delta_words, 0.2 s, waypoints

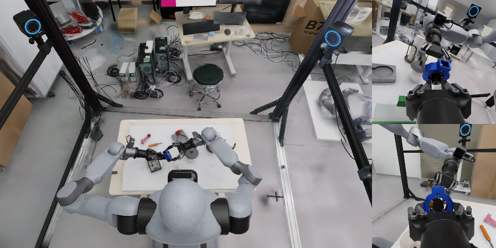R -121 1266 570, -90 29 -34, -36 -1 93, 76. L -140 1275 563, 93 38 0, 18 -43 -88, 24. Camera 1459, 0 84 54, 100 0 0

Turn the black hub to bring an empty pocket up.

R up 1 near 1 tipaway 0 close 41 L up 2 near 3 tipaway 22 ccw 8 tipleft 9 close 24
